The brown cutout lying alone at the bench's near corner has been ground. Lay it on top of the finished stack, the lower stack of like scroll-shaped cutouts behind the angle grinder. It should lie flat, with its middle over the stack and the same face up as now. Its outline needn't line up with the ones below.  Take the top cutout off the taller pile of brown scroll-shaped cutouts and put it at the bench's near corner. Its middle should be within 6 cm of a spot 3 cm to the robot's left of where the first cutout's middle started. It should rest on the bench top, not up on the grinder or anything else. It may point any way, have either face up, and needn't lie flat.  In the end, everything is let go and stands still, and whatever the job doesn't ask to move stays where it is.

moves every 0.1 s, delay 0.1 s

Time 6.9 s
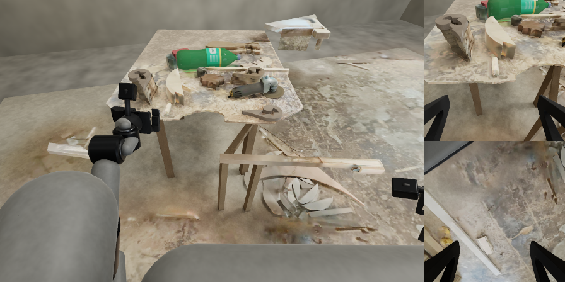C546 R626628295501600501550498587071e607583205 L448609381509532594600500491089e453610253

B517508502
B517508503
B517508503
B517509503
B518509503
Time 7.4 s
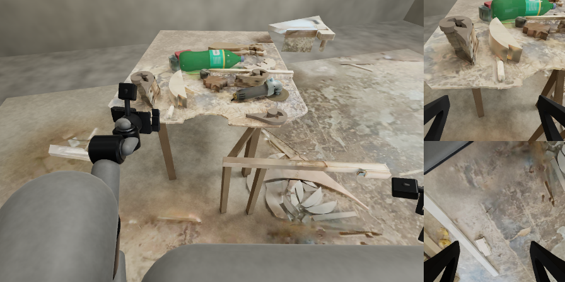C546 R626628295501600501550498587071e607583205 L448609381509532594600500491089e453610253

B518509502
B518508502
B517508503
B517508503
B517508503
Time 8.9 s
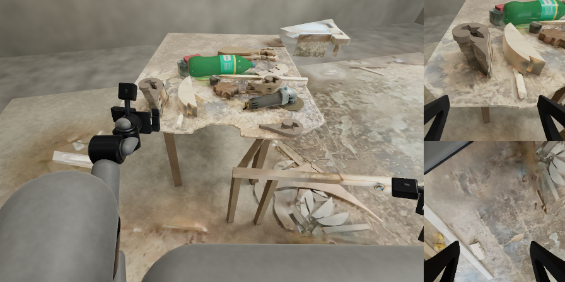C546 R626628295501600501550498587071e607583205 L448609381509532594600500491089e453610253

B517508503
B517508503
B517508503
B517508502
B517508502
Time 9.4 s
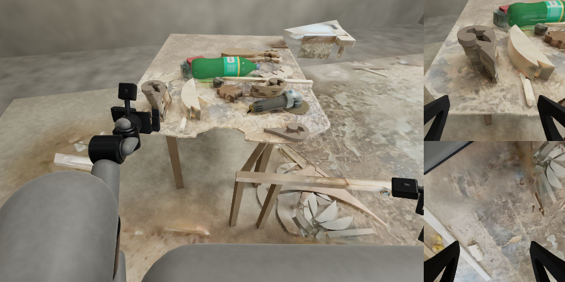C546 R626628295501600501550498587071e607583205 L448609381509532594600500491089e453610253

B517508503
B517508503
B518508503
B518508503
B518509503
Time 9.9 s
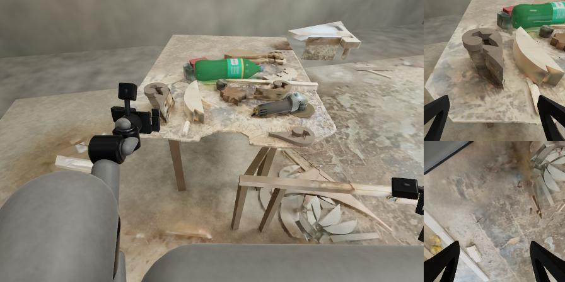C546 R626628295501600501550498587071e607583205 L448609381509532594600500491089e453610253

B517509502
B517509502
B517508503
B517508503
B517508503
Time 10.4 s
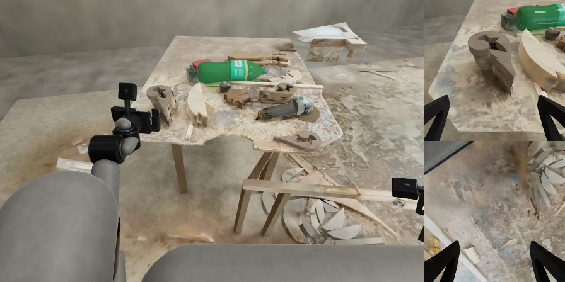C546 R626628295501600501550498587071e607583205 L448609381509532594600500491089e453610253

B517508502
B517508502
B517508503
B517508503
B518508503
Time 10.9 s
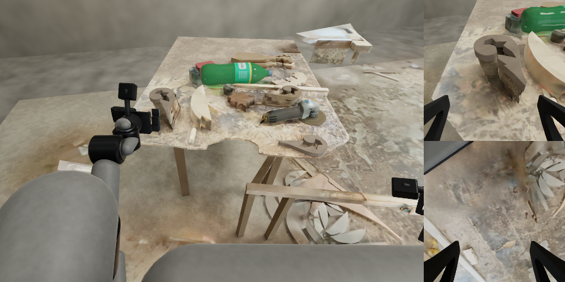C546 R626628295501600501550498587071e607583205 L448609381509532594600500491089e453610253

B518508503
B518508503
B517508503
B517508502
B517509502
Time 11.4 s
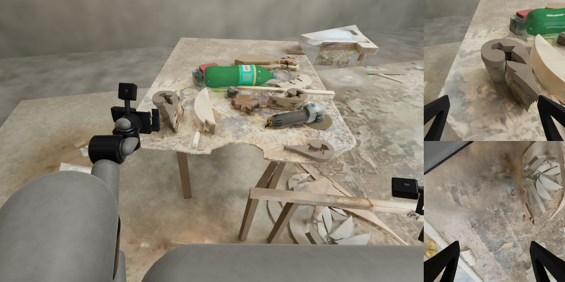C546 R626628295501600501550498587071e607583205 L448609381509532594600500491089e453610253

B517509503
B517509503
B517508503
B517508503
B517508503
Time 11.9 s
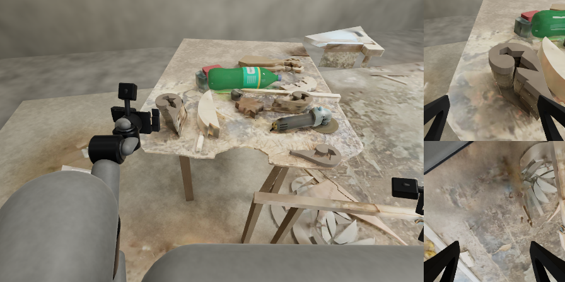C546 R626628295501600501550498587071e607583205 L448609381509532594600500491089e453610253

B518508502
B518508502
B518508502
B517508503
B517508503
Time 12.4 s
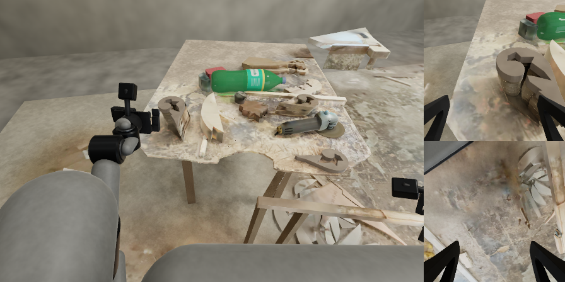C546 R626628295501600501550498587071e607583205 L448609381509532594600500491089e453610253

B517508503
B517508503
B517508503
B517508503
B517508502
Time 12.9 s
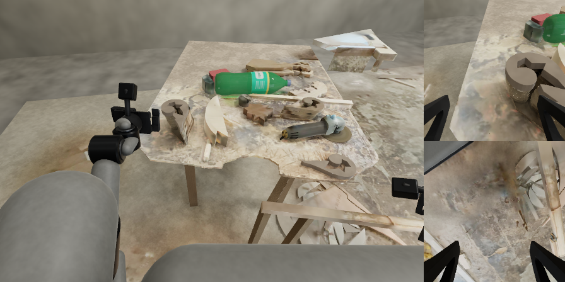C546 R626628295501600501550498587071e607583205 L448609381509532594600500491089e453610253

B517508502
B518508503
B518509503
B518509503
B517509502
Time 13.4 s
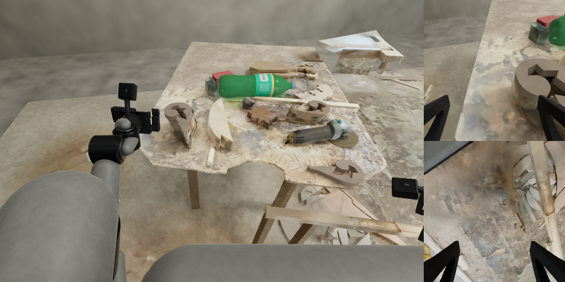C546 R626628295501600501550498587071e607583205 L448609381509532594600500491089e453610253

B517508502
B517508503
B517508503
B517508503
B517508503
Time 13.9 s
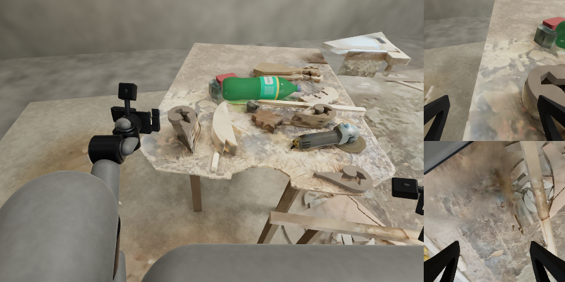C546 R626628295501600501550498587071e607583205 L448609381509532594600500491089e453610253

B517508503
B518508502
B518508502
B518508502
B517508503
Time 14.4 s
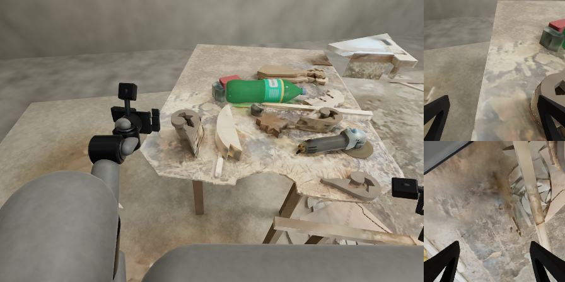C546 R626628295501600501550498587071e607583205 L448609381509532594600500491089e453610253

B517508503
B517508503
B517508503
B517508503
B517508503
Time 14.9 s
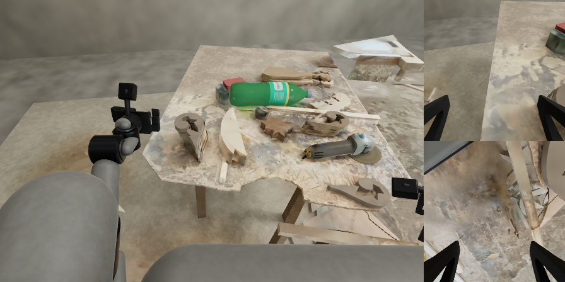C546 R626628295501600501550498587071e607583205 L448609381509532594600500491089e453610253

B517508502
B518508502
B518509502
B518509503
B517509503
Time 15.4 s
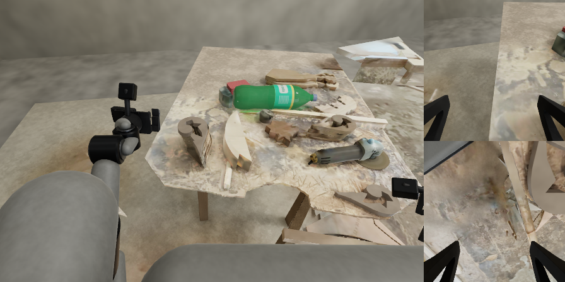C546 R626628295501600501550498587071e607583205 L448609381509532594600500491089e453610253

B517508503
B517508503
B517508502
B517508502
B518508503
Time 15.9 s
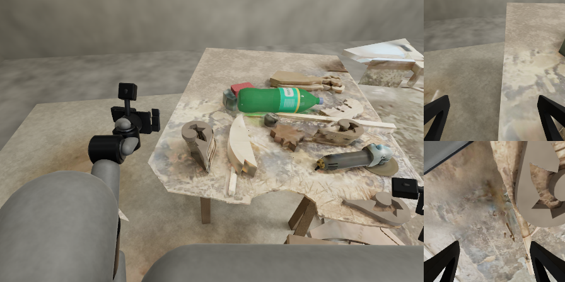C546 R626628295501600501550498587071e607583205 L448609381509532594600500491089e453610253

B517508503
B518508503
B517508503
B517508502
B517508503
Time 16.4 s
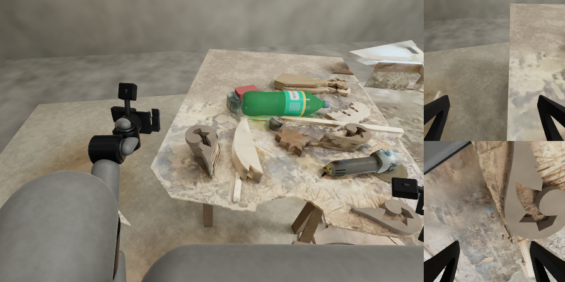C546 R626628295501600501550498587071e607583205 L448609381509532594600500491089e453610253

B517508503
B518508503
B518508503
B518508502
B517508502
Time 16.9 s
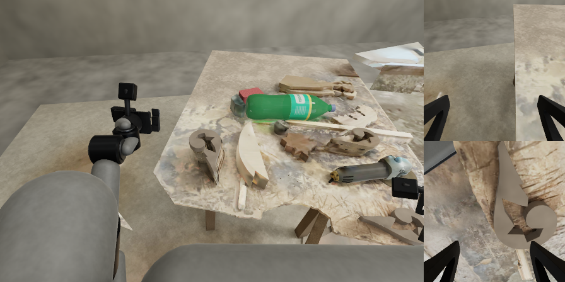C546 R626628295501600501550498587071e607583205 L448609381509532594600500491089e453610253

B517508503
B517508503
B517508503
B517508503
B513506502
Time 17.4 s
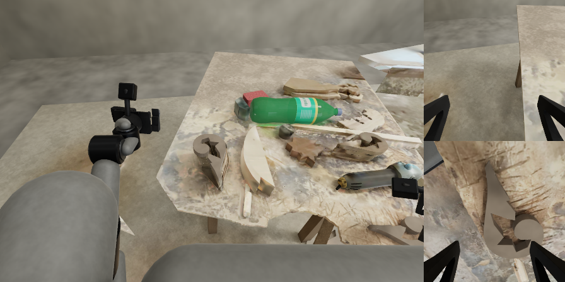C546 R626628295501600501550498587071e607583205 L448609381509532594600500491089e454610252

B508504501
hold
hold
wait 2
R496511500499499500500
R493523501499497500500
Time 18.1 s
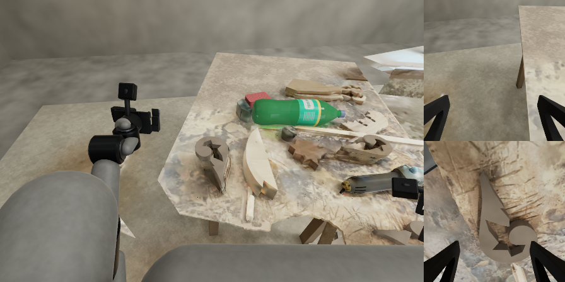C546 R625629295501600501550499587071e607584205 L448609381509532594600500491089e453610253

R490529501500497501500
R491526502501497500500
R495526501
R499525501
R502518500
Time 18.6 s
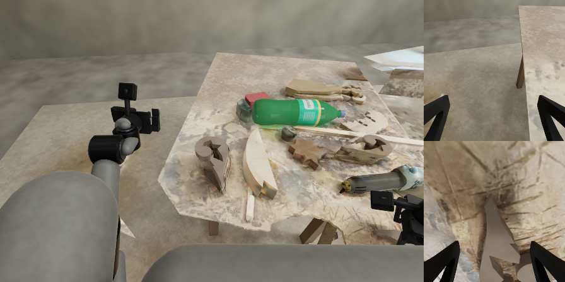C546 R621642295500600501546499589071e606585205 L448609381509532594600500491089e453610253

R502513500
R501505501500500499460
R502502500499500500460e498503501
R502499500500500500460e497503500
R501499500500500500464
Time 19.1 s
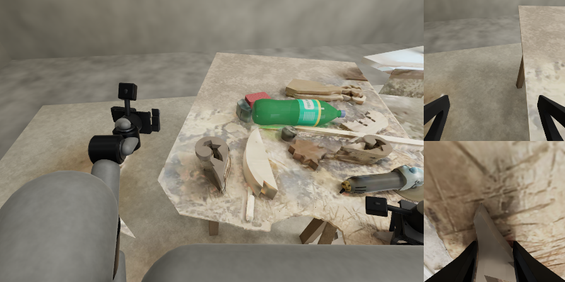C546 R622647295501600500546499589036e606586206 L448609381509532594600500491089e453610253

R501500500500500500465
R501500500500500500465
R501500499500500500465
R500491499
R500482500
R500464500
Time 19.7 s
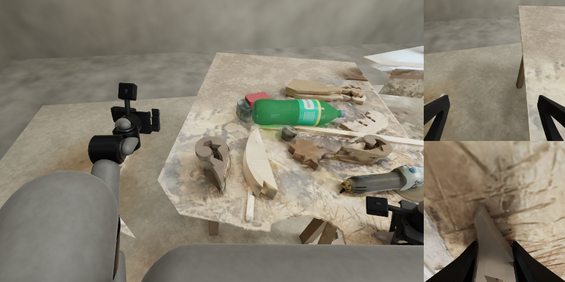C546 R622645294500600499546500589036e606585205 L448609381509532594600500491089e453610252

R498451501
R499447502
R498449502
R499466501
R498485499
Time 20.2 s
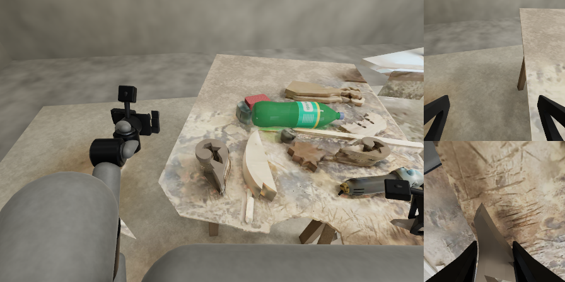C546 R623627296501600502546497589035e606586205 L448612381508531595600500491089e454612252

R498496498
R499499498 L501503500
Re499503499 L500504500
L500504500
L500503500
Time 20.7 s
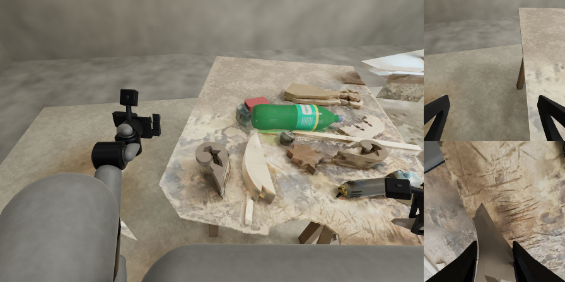C546 R622628295501600501546499589035e607584205 L448613381508531595600500491089e454611251

hold
hold
hold
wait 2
R500492513500497500490
R501485526500494500490
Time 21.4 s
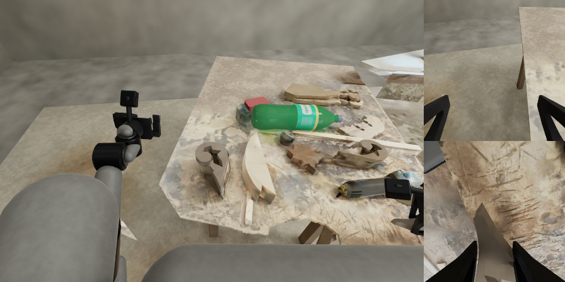C546 R621628296501600500544500590035e609582208 L448614381508531595600500491089e454611251

R503481534500492500490
R504483538501492499490
R502488539501491500490
R501489540501491500490
R504490541502491499490
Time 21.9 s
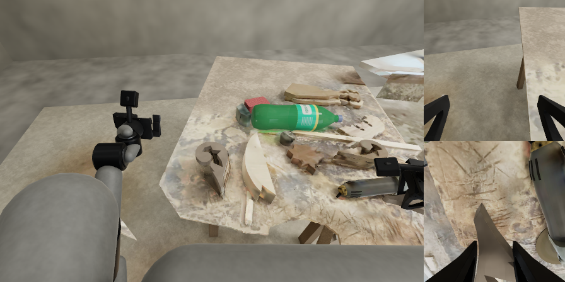C546 R622624311499600498534502594035e617576221 L448614381508531595600500491089e454611251

R503492542502491499490
R503494541502492499490
R503492542502491499490
R504491543503491499490
R504490544503491499490
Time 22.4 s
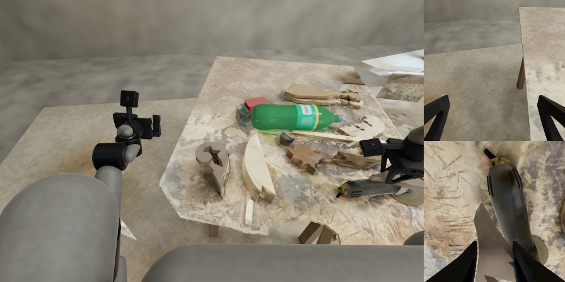C546 R623625331499600498519502598035e623559243 L448614381508531595600500491089e454611251

R504489544503491498490
R506486545503491497490
R505488545502491497490
R500501539500490499490
R498513532499490500490
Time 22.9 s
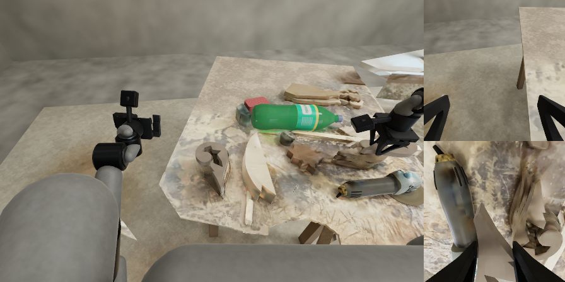C546 R624621353501600501503499600036e618537268 L448614381508531595600500491089e454611251

R500514532499491500490
R498518526500494500490e474508536
R494522518501496500490e477507529
R495520513501497500490
R498518509
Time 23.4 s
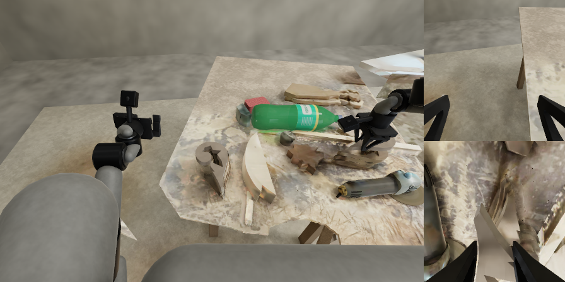C546 R624630362501600499495501600035e608541283 L448614381508531595600500491089e454611251

R500513506
R497509505e489502511
R497507505
R498502507
R498500508503499501490
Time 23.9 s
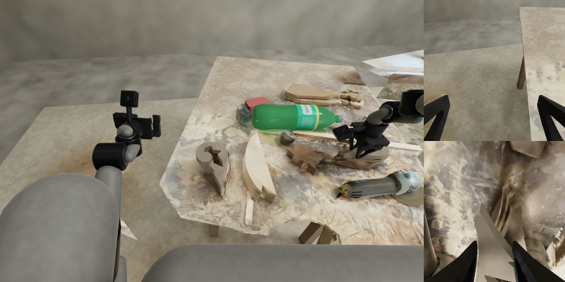C546 R625639362501600498496503600035e603546288 L448614381508531595600500491089e454611251

R498502505
R498500505
R497501505
R497502505
R496501504501499500529
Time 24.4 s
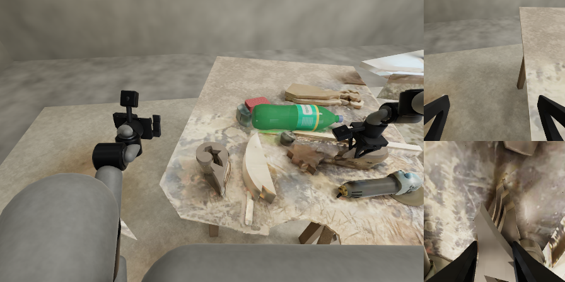C546 R625640363500600499496501600036e598545292 L448614381508531595600500491089e454611251

R496500503501499501529
R496500502501499501526
R499499502501499501507
R498499503
R498499503
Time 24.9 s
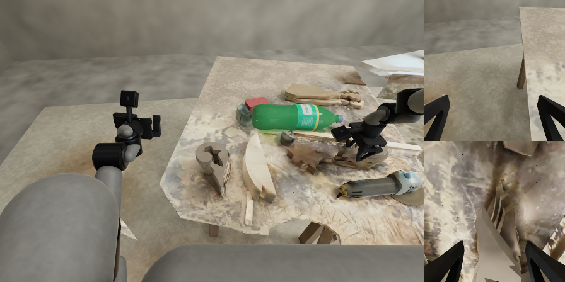C546 R625641364501600499495501600062e595545295 L448614381508531595600500491089e454611251

R498499503
R498499503
R498499503
R498499503
R498499503
R498499503
R498499503
R498499503
R498499503
R498499503
R498499503
R498488503501500501509
R498477503501500501509
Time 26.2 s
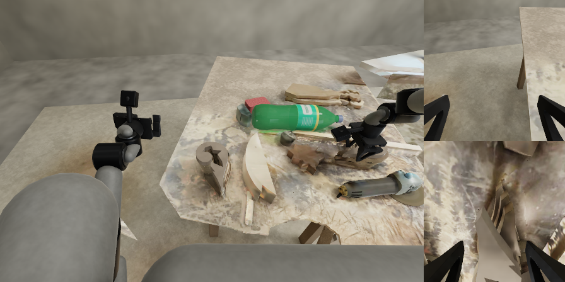C546 R625641363501600499495502600066e595542294 L448614381508531595600500491089e454611251

R486467499501495502506
R476458501503489501500e509453488
R468465500503487501500e511459484
R465476500504489502500
R467483497503489501500
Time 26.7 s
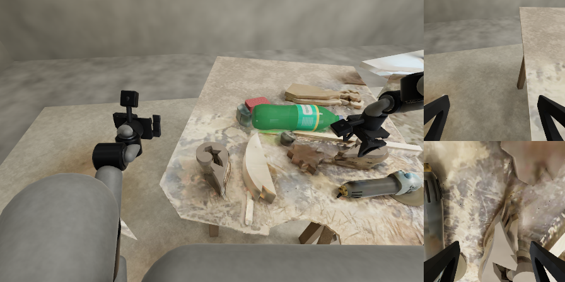C546 R614628359501600498479502598071e597527291 L448614381508531595600500491089e454611251

R464484497502488501500e507481488
R464484497502487501500e512485485
R466483497502488502500
R469485496502489501500
R466487495501488501500e510493489
